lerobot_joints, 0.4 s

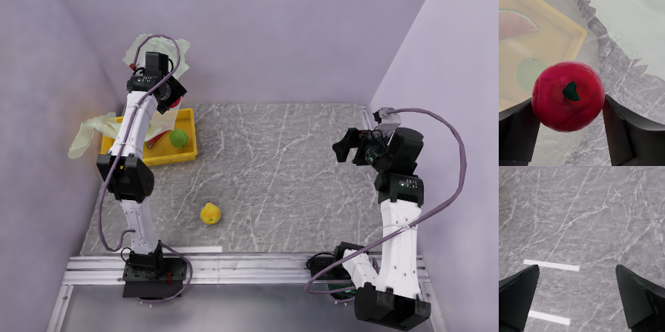R joints -14 52 63 -36 -26 0, 287 -296 314, 90 23 -37, 18 -97 -17, 84. L joints -6 117 126 -55 -13 -46, 524 267 257, 69 16 -71, 56 -73 38, 63. Camera -177 8 952, 52 -1 -85, -1 -100 1
{"right_j1.pos": -13.9, "right_j2.pos": 51.8, "right_j3.pos": 63.4, "right_j4.pos": -35.7, "right_j5.pos": -25.7, "right_j6.pos": -0.1, "right_grip.pos": 97, "left_j1.pos": -5.9, "left_j2.pos": 117.4, "left_j3.pos": 126.1, "left_j4.pos": -55.4, "left_j5.pos": -12.9, "left_j6.pos": -46.3, "left_grip.pos": 74}

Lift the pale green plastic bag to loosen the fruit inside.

{"right_j1.pos": -13.9, "right_j2.pos": 51.8, "right_j3.pos": 63.4, "right_j4.pos": -35.7, "right_j5.pos": -25.7, "right_j6.pos": -0.1, "right_grip.pos": 98, "left_j1.pos": -0.7, "left_j2.pos": 123.7, "left_j3.pos": 128.7, "left_j4.pos": -62.3, "left_j5.pos": -9.5, "left_j6.pos": -48.8, "left_grip.pos": 65}
